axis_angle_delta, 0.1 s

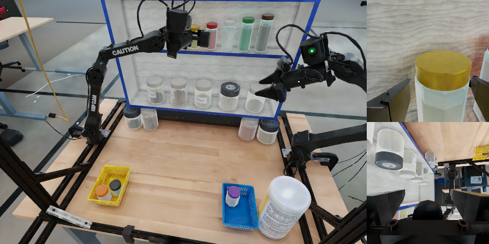R 58 -252 349, 23 83 -50, -96 27 0, 80. L 265 13 463, 96 -26 -10, -26 -96 0, 57. Camera -604 -89 740, 74 14 -66, 16 -99 -2

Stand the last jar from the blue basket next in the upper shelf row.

right position: 0.0 0.3 -0.3; rotation: -0.87 0.43 0.25 0.9; gripper: 8.0
left position: -0.1 -0.1 -0.1; gripper: 6.3
